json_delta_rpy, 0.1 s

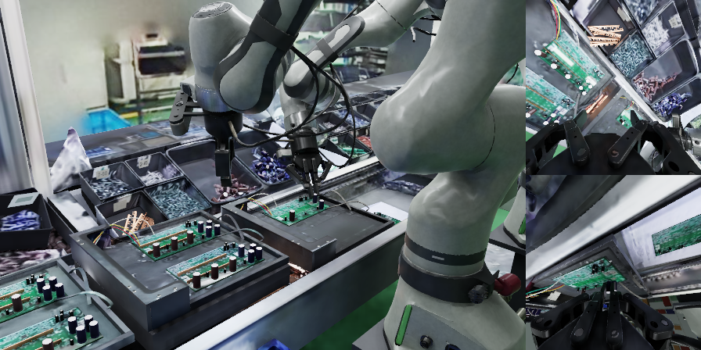R 477 -23 30, -58 33 -74, -50 -87 0, 12. L 473 269 170, 23 -25 -94, 67 -66 34, 88. Camera -248 848 521, 68 -64 -36, -69 -73 0

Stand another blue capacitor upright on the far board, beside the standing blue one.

{"right": {"position": {"x": -0.6, "y": 0.5, "z": -3.8}, "grip": 0.00}}
